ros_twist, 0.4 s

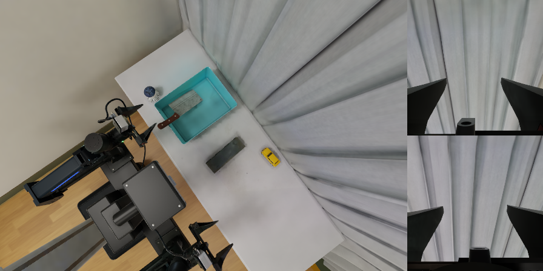R 240 -238 352, 100 3 7, -2 100 -7, 84. L 245 253 329, 100 3 1, -3 100 1, 83. Camera 341 27 1003, 5 7 -100, 83 -56 0

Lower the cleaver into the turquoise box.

right_twist: {linear: {x: 0.000, y: 0.000, z: 0.001}, angular: {x: 0.00, y: 0.00, z: 0.00}}
right_gripper: {position: 0.084}
left_twist: {linear: {x: 0.000, y: 0.001, z: -0.001}, angular: {x: 0.00, y: 0.00, z: 0.01}}
left_gripper: {position: 0.084}
